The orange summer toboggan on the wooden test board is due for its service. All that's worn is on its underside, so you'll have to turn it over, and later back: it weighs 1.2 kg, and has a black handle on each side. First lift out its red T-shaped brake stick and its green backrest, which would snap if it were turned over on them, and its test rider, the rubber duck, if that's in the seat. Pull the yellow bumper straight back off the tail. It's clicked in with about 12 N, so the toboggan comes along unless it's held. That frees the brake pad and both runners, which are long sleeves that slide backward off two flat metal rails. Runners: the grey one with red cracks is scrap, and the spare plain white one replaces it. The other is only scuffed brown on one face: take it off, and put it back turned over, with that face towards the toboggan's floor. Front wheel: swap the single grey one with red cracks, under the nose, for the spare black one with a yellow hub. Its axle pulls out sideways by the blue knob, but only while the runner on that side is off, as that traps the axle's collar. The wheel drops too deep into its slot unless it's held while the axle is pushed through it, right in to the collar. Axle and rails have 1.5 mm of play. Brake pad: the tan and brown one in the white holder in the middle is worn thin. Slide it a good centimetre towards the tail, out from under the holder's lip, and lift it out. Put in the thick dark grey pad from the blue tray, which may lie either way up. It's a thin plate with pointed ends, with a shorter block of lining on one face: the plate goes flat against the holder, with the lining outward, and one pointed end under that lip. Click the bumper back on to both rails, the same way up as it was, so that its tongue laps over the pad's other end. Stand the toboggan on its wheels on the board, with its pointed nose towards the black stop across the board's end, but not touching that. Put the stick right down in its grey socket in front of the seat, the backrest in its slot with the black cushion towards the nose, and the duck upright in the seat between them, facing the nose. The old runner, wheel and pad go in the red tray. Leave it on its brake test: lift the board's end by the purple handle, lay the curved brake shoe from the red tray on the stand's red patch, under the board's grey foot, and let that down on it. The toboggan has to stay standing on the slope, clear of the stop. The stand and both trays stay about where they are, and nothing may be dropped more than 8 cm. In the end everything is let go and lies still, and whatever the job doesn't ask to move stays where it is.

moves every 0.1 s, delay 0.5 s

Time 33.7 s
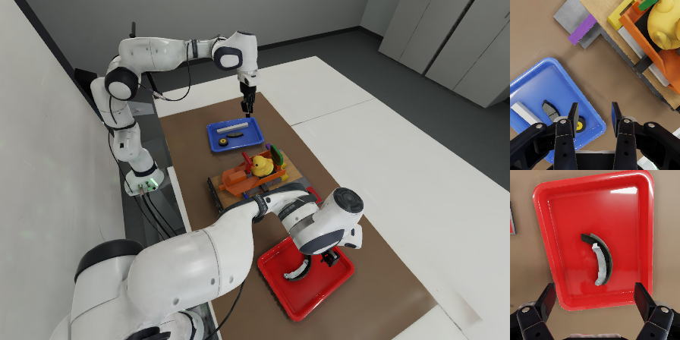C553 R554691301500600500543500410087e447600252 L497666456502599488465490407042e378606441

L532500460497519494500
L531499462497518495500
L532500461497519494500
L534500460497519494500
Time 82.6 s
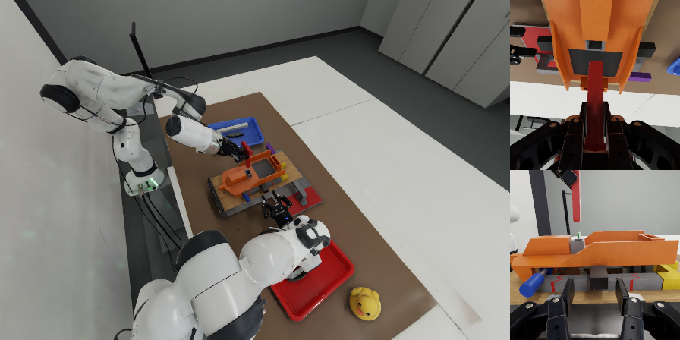C553 R517708370456499590590502544050e483618263 L493672399562574524453511588020e343601421

L458519520475492505490
R501501498 L458520519475492506490
R500501498 L458521518475492507490
L458521517475493508490
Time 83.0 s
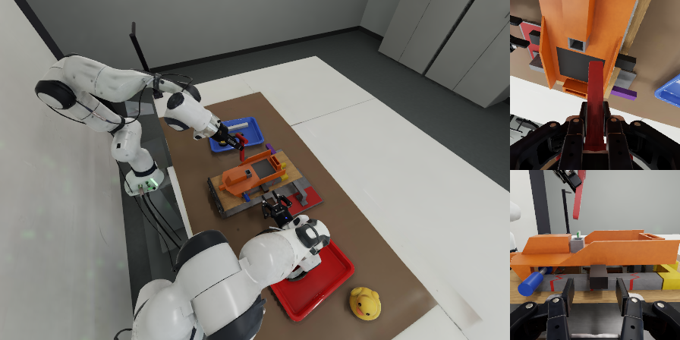C553 R516708370456500590590501544050e483618263 L487673410558581512446527579020e336601425

R498500500 L457521516475493509490
R498500500 L457520515475493509490
R498500500 L457519514475492510490
L458518513475492510490
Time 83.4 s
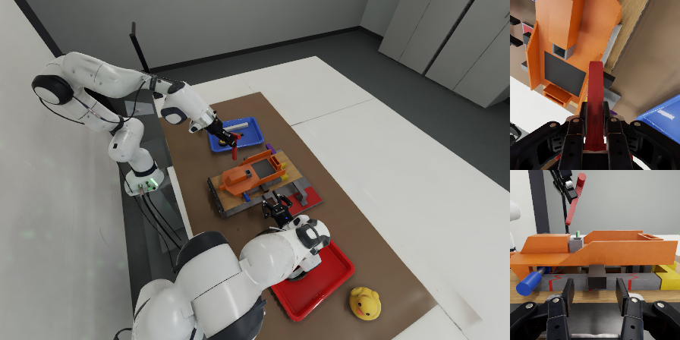C553 R517708370457500590590500543050e483618262 L478679419552585498436541565020e329602432

L459518511476492511490
L461517510476493511490
L464519507476493512490
L466520505476493512490
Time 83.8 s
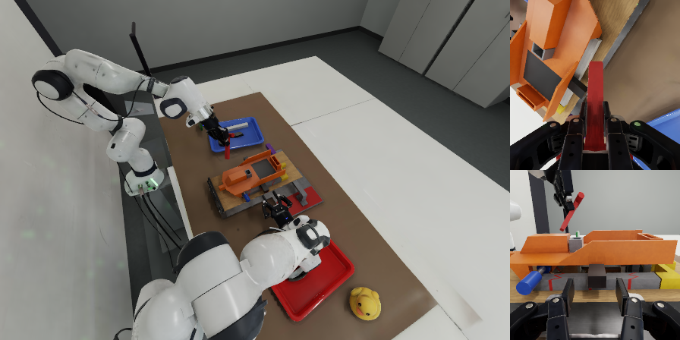C553 R517709370457500590590500543050e483618262 L468687427545588484425547547020e324604438

L470523502477492512490
L474525499478492513490
L478530496479492514490
L482534495479492516490
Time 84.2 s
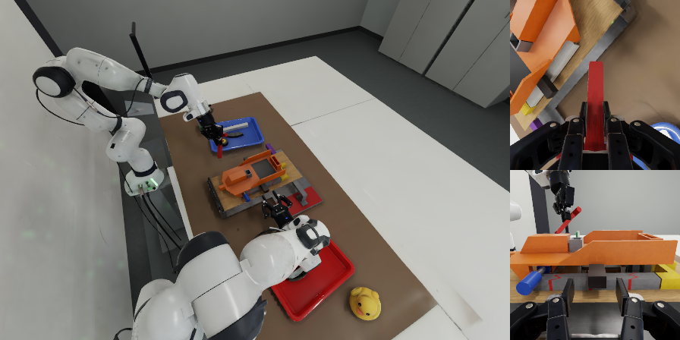C553 R517709370457500590590500543050e483618262 L457694435535589470415544528020e320605442

L487539493480492518490
L491543491481492519490
L494545490482493519490
L497543491483493519490
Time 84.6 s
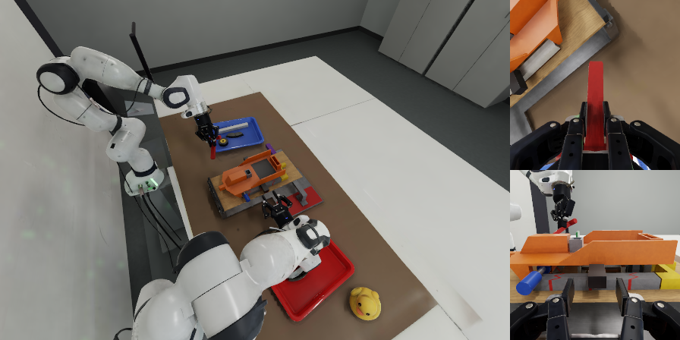C553 R517709370457500590590500543050e483618262 L447702438525585453406533510020e321605446

L502530494487496514490
L506526497491498509490
L509522497494499504490
L509519496495500502490
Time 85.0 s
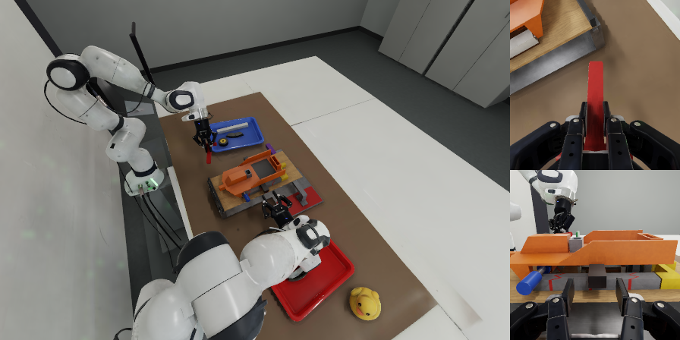C553 R517709370457500590590501543050e483618262 L440714437515579440401515496020e330603447

L508517496496500501490
L508512497496500500490
L509510497497500499490
L509509497497500498490
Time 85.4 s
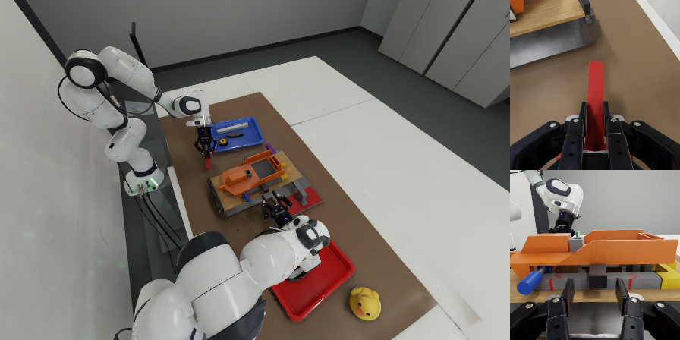C553 R517709370457500590590501543050e483618262 L438724436507575434400501490020e343601447

L509509497497500498490
L509510498498500498490
L509511498498500498490
L510510499498500498490
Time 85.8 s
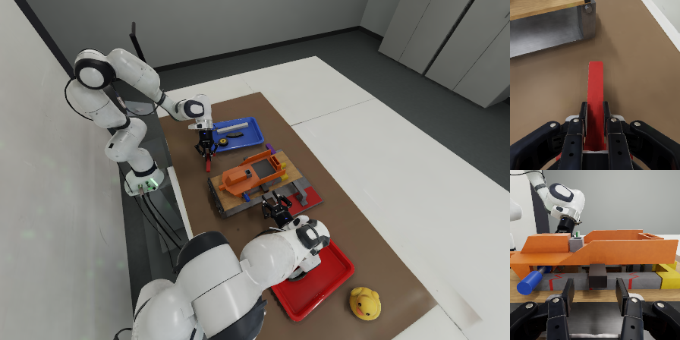C553 R517709370457500590590501543050e483618262 L438729436506574433401498490020e350601447

L510507499498500497490
L510505499
L510503499
L510501499
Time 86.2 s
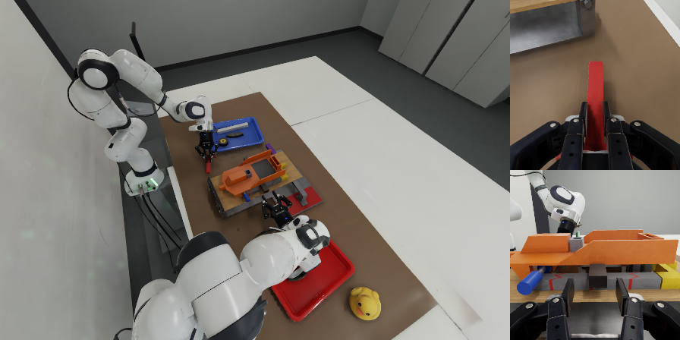C553 R517709370457500590590501543050e483618262 L438731435505574432400498490020e353601446

L510501499
L510501499
L510501499
L509501498
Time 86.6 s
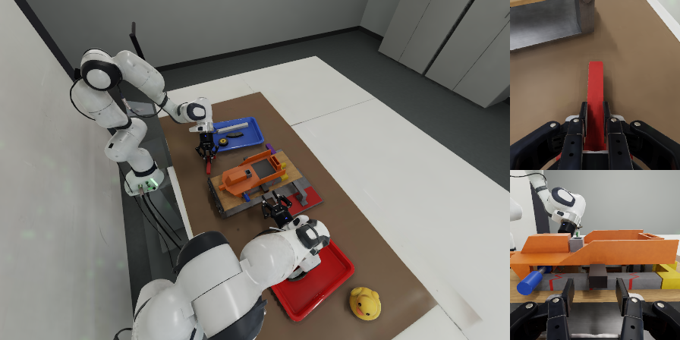C553 R517709370457500590590501543050e483618262 L438733435505573432400498491020e355601446

L509501498
L508502499
L507502499
L506502499
L506502499
L506501499
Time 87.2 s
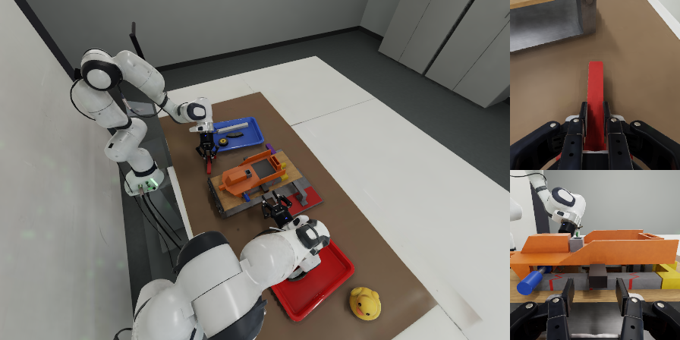C553 R517709370457500590590501543050e483618262 L438732435506573432400499490020e355601446

L506501499
L506501499
L505501499
L505501499
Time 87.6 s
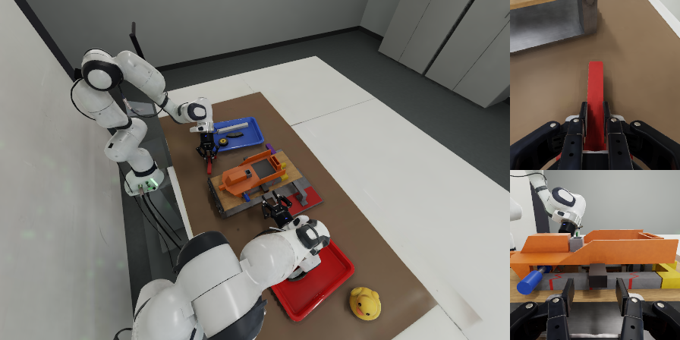C553 R517709370457500590590501543050e483618262 L439733435506573432400499491020e356601446

L504502500
L504501500
L504501500
L504501499
L503501499
L503501499
L503501499
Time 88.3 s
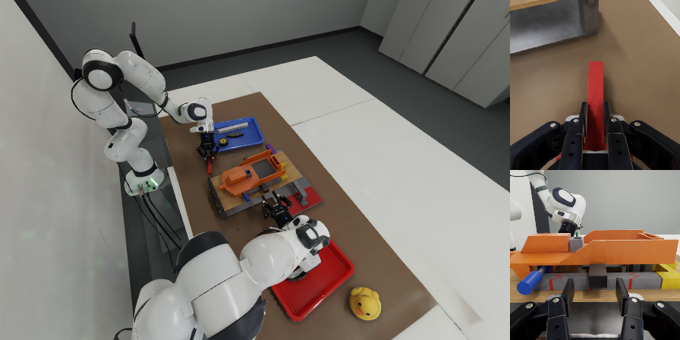C553 R517709370457500590590501543050e483618262 L439733435506573431400500490020e356601446

L503501499
L503501499
L503501500
L502501500
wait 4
R497500507 L500504501
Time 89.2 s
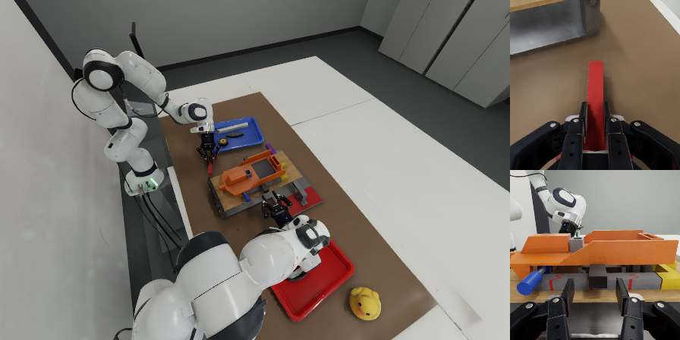C553 R517709370457500590590500543050e483618262 L440733435507572431400500490020e357601446

R494500514 L500508501
R491500521 L500512500
R491500527 L500515500
R494500530 L500512500
R497500531 L500508501
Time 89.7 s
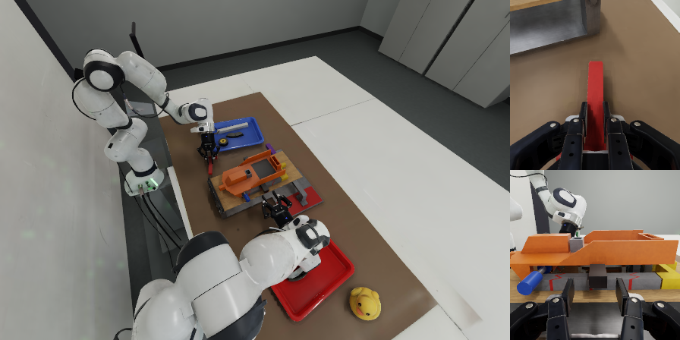C553 R517709370456500590590500544050e483618262 L440733435507572431400500490020e358601446

R501500525500503500500 L500504501
R505500519500503500500 L499503501
R509500514500503500500 L498503501
R511500511500504500500 L498503501
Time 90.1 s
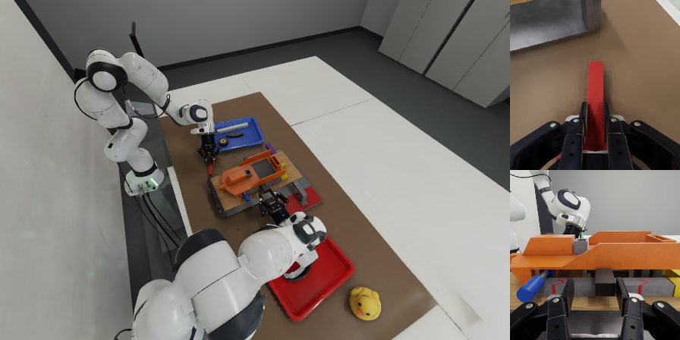C553 R513709374454500589589501546050e482618264 L440736435508572431400501490020e360602445

R511500511500504500500 L498503501501500501532
R510500511501503500500 L498503501501500501532
R510500510501503500500 L498503501501500501532
R510500510501503500500 L498503501501500501522
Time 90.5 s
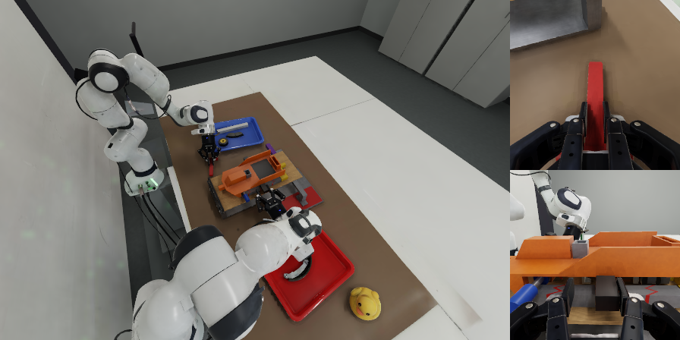C553 R510709378454500589589501546050e481618266 L441736435508572431400501490020e361602445

R510500510501503500500 L499502500501500501510
R510500510501503500500
R510500510501503500500
R508500510
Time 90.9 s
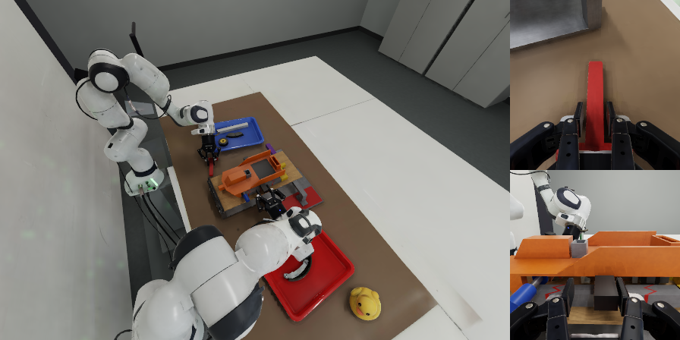C553 R510709378454501589589501546050e481618266 L440737435507572431400501490042e362602445

R506501508
R504502505
R504503502
R504503501
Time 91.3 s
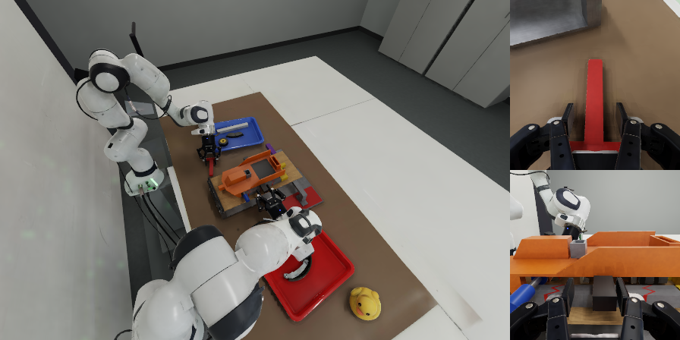C553 R511709379455501589589500545050e481618266 L440737435507572431400501490052e362602445

R504503501
R504502500
R503501500500501501460
R501500500500500501460
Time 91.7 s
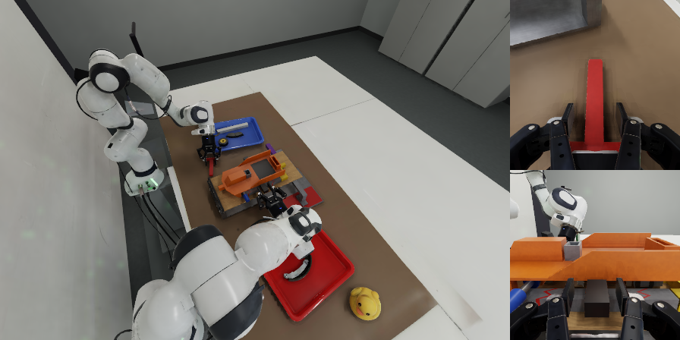C553 R512708381456501590590500544050e482619266 L440737435507572431400501490052e362602445

R500499500500500500460
R499499500500500500466
R499499500500500500476
R499499499500500500475
R499499500500500500475
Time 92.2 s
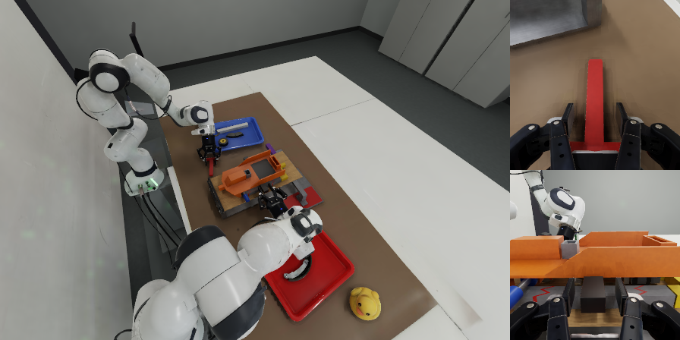C553 R513709381457500590590501543034e483619266 L440737435507572431400501490052e362602445

hold
hold
hold
hold
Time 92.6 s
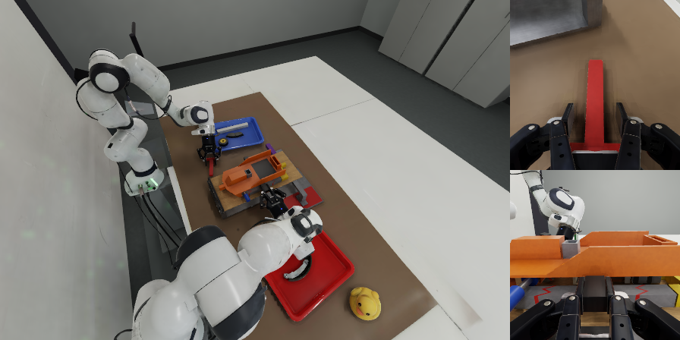C553 R513709381457500590590501543025e483619266 L440737435507573432400500490052e362602444

L499488501
L499477501
L501461500
L503447498498499498500
L502452497497499497500
R499499499 L510457497491496495500
R499499499 L517465497486494494500
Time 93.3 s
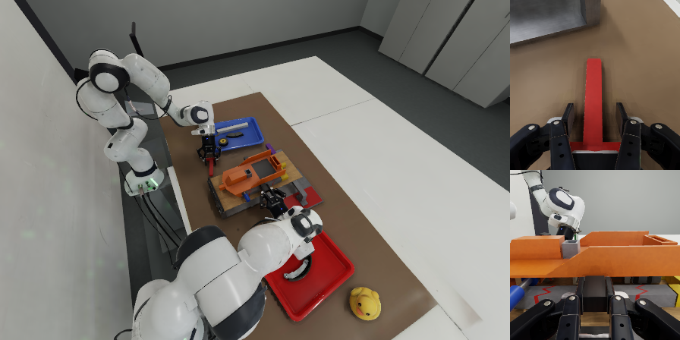C553 R513709381457500590590501543025e483619266 L440737435506573432400499491052e361602445

R499499499 L529473497481492493500
R499499499 L541477498477490492500
R499499499 L549483500475490490500
R499499499 L554489502476491491500
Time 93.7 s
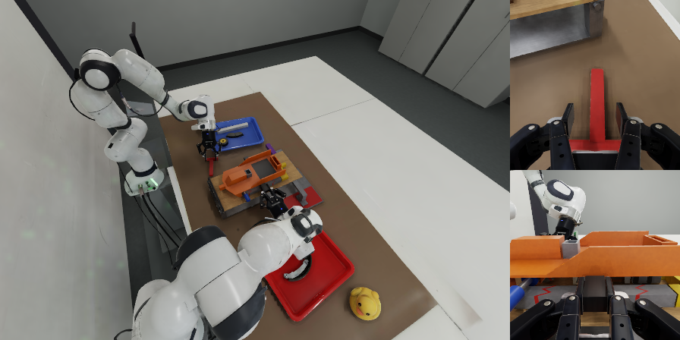C553 R513709381457500590590501543025e483619266 L442728436506574433400499491052e354601446

R499499499 L557493504477491491500
R499499499 L559495504477491491500
R499499499 L559494505477491490500
R499499499 L558493508477491489500
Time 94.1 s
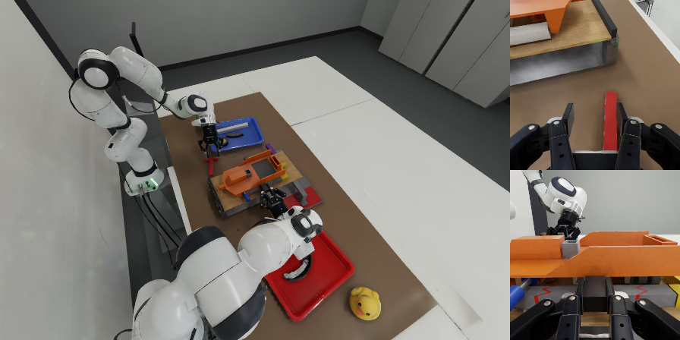C553 R513709381457500590590501543025e483619266 L450717434518558420402502480052e356602446

R499499499 L557492510477491489500
R499499499 L554491510478491489500
L543494509484493491500
L536495505487494491500
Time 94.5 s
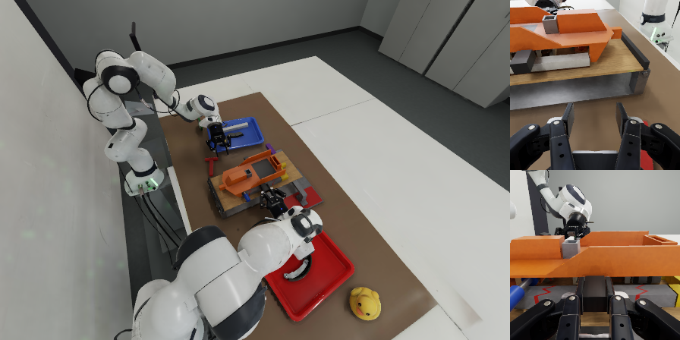C553 R513709381457500590590501543025e483619266 L462714432528539412404501471052e371604444

L531494502490495492500
L529491500491495492500
L526492501492495492500
L520493503494495493500
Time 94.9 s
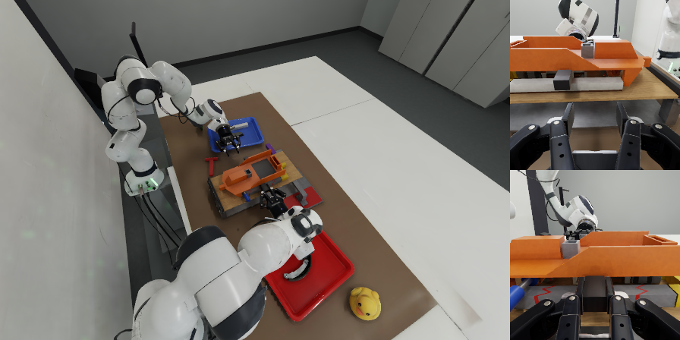C553 R513709381457500590590501543025e483619266 L476711432537516408407499462052e388612443

L516495503495496494500
L514496503497496495500
L514496501498497495500
L514496500498497495500
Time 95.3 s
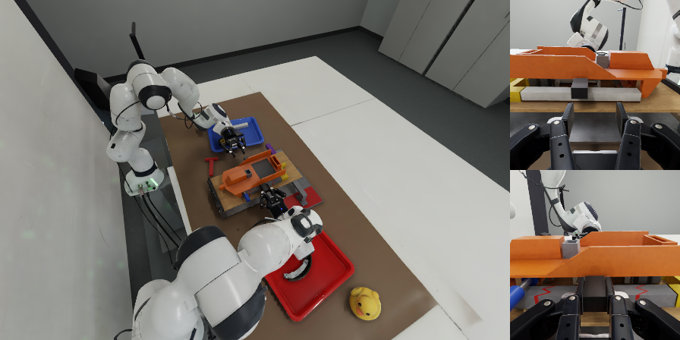C553 R513709381457500590590501543025e483619266 L484710430540505409409498460052e396616443

L515496500498497495500
L514497501499496496500
L513498503499496496500
L512499505499496496500
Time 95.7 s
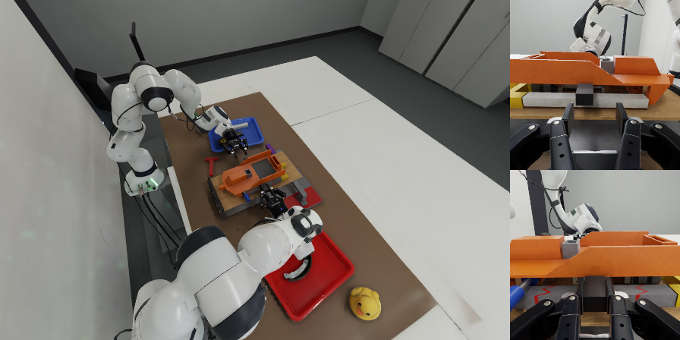C553 R513709381457500590590501543025e483619266 L486710428541502409409497459052e397618443

L511499506499496496500
L511499506500496496500
L511499506500496496500
L511499506500496496500
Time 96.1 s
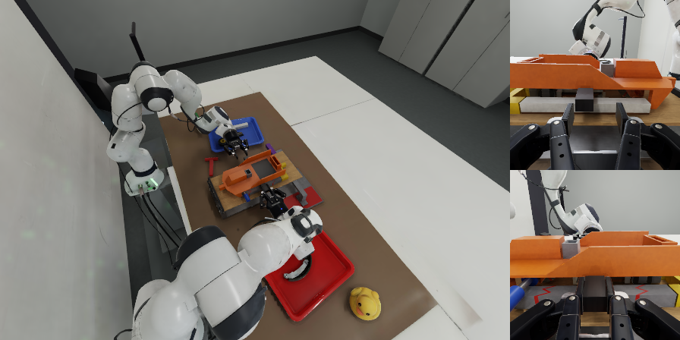C553 R513709381457500590590501543025e483619266 L487709426540501408409498460052e398618442

L511499506500496496500
L511499506500496496500
L509501505500497497500
L505502504500498498500
L503502502
L501501502
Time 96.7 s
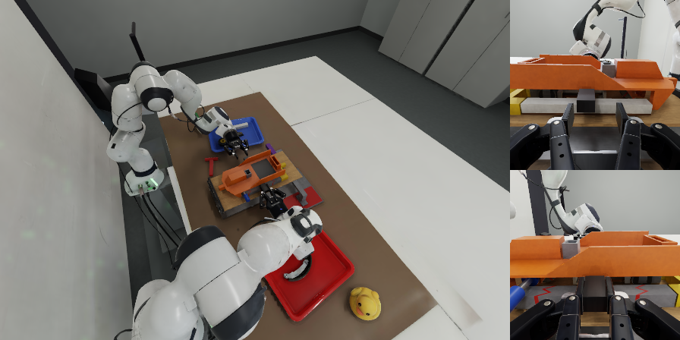C553 R513709380457500590590501543025e483619266 L487709426541501409409498459052e398618442

L501500501
hold
L504500494
L507500488
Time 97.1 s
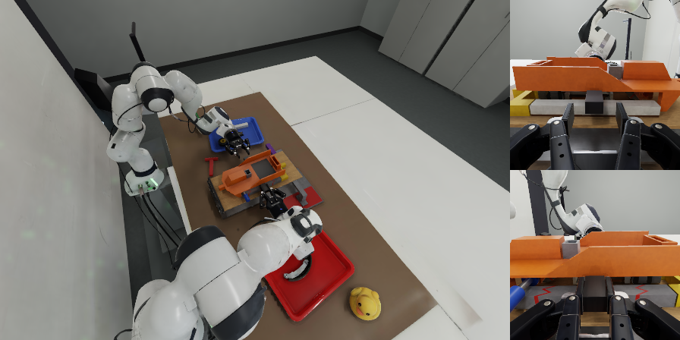C553 R513709380457500590590501543025e483619266 L490709427543500410410499457052e398618442

L510500482
L510500480
L509500482
L506499488
L505499491
L504498493
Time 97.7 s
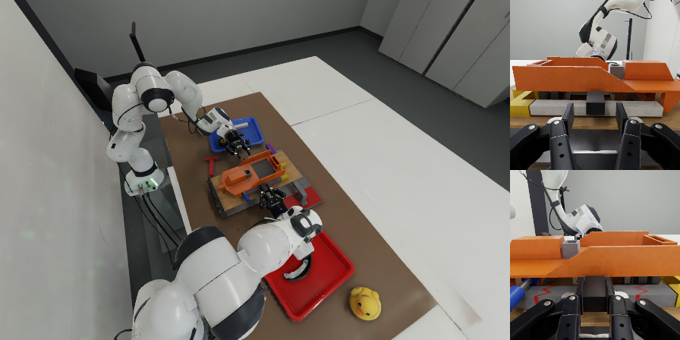C553 R513709380457500590590501543025e483619266 L491709426544499410410499456052e398618442

L505498492
L505498491
L505498492
L503498494
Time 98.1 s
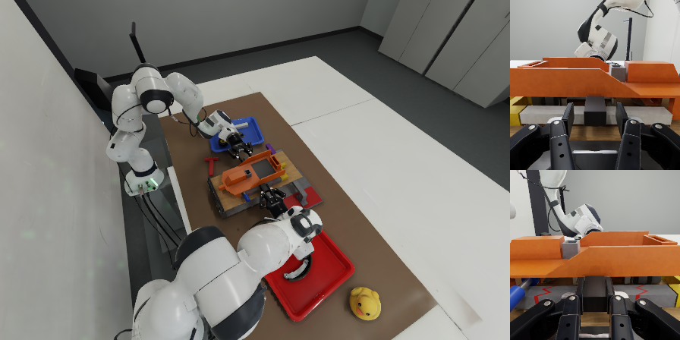C553 R513709380457500590590501543025e483619266 L493709420543499410410499457052e399618440

L502498497
L501498499
L501498500
L501498500
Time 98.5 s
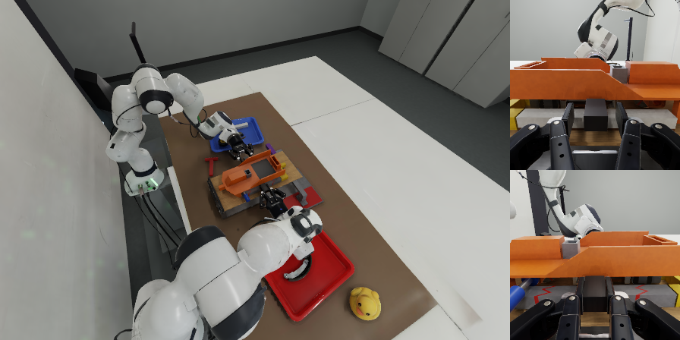C553 R513709380457500590590501543025e483619266 L494709418543499410410500457052e399618439

L501498500
L500498500
L499498501
L499498501500500499460
L499498501500500499460
L499498501500500499460
L499498501500500499466
L499498501500500499474
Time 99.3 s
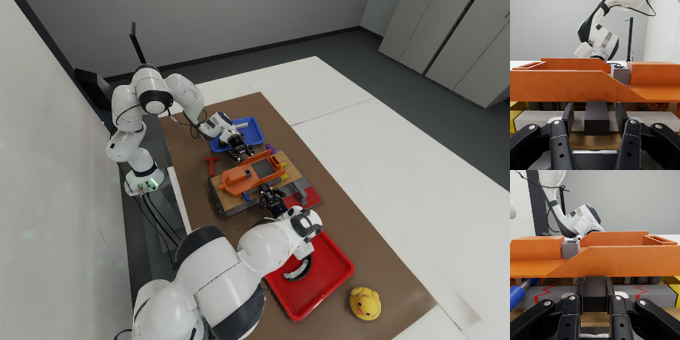C553 R513709380457500590590501543025e483619266 L495709417543499410410500457052e399618439

L499498501500500499475
L499498501500500499475
L499498501
L499498501
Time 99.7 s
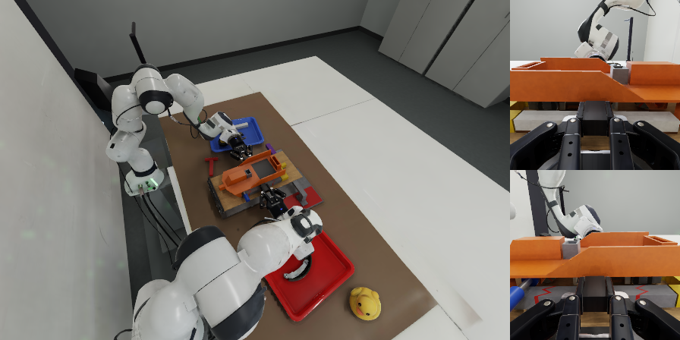C553 R513709380457500590590501543025e483619266 L495709417544499410410500456025e399618439

L499498501
L499498501
L499498501
L499498501
L499498501
L499498501
L499498501
L499498501
L499498501
L499498501
L499498501
L499498501
L499498501
L499498501
L499498501
L499498501
L499499500
R499489500 L499488500
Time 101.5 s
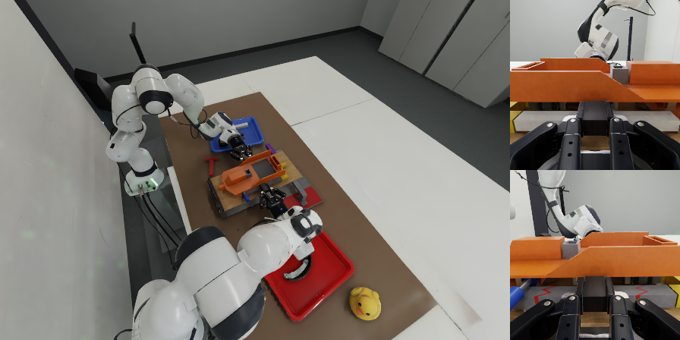C553 R513709380457500590590501543025e483619266 L495709417544499410410501456025e399618439

R500477500 L500477500
R501466500498500505490 L501465500498500505490
R502457500495500511490 L502456500495500511490
R502454501492500518490 L502452500492500518490
R502455501490501522490 L502452500491500522490
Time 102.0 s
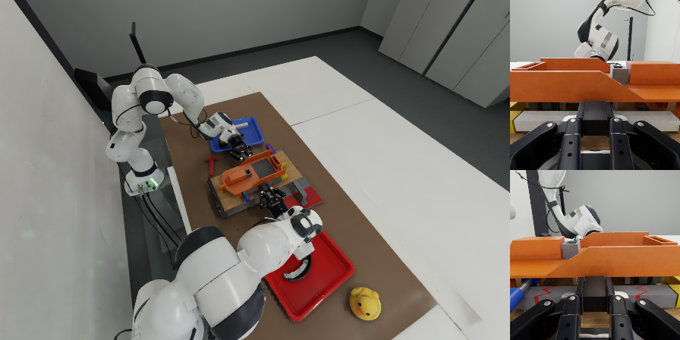C553 R513708381457500590590500543025e482619266 L495709417544499410410501456025e399618439

R502458501489501524490 L501455500490500525490
R502460501489501526490 L501457500489500526490
R502462501488501526490 L502459500489500527490
R503463501489501526490 L503460500489500527490
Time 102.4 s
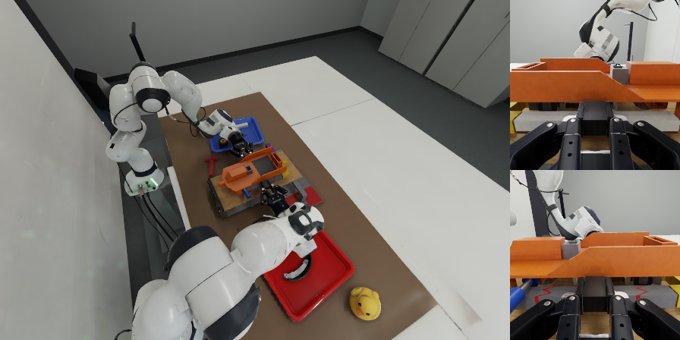C553 R514701381456500590590505544025e479616265 L496702418543498410410497457025e396616439

R504465501489501526490 L504461501489500527490
R505466502489501526490 L505463501489500527490
R506468502489502526490 L506464501489500527490
R507468502489502526490 L507465502489500527490
